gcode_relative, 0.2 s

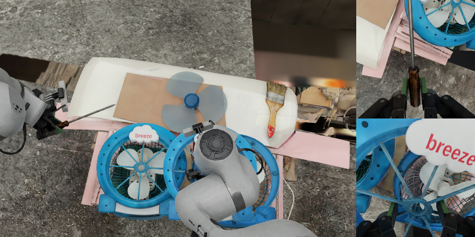R 368 -64 221, 10 -3 -99, 47 -88 7, 63. L 429 387 288, 6 -25 -97, -92 -39 4, 19. Camera 78 -7 1261, 39 5 -92, 12 -99 0

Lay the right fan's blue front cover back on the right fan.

T1 G91 G1 X-0.3 Y-26.0 Z-1.6 A0.0 B0.0 C0.0 S23.1
T2 G91 G1 X12.1 Y-11.1 Z-0.1 A0.7 B0.7 C5.7 S0.3
